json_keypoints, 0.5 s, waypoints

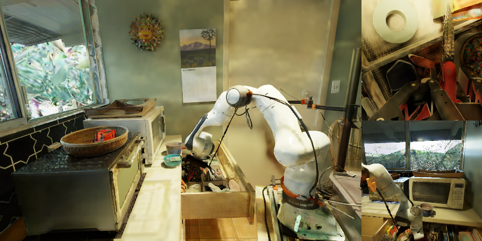R 566 -263 76, 32 20 -93, 95 -1 32, 35. Camera 196 762 740, 37 -90 -22, -93 -37 -4
{"arm": {"points": [527.5, -287.1, 186.6, 539.7, -262.7, 66.6, 592.0, -263.3, 84.5]}}

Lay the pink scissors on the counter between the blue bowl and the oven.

{"arm": {"points": [526.1, -286.7, 188.6, 554.9, -262.5, 74.1, 573.9, -262.7, 80.7]}}
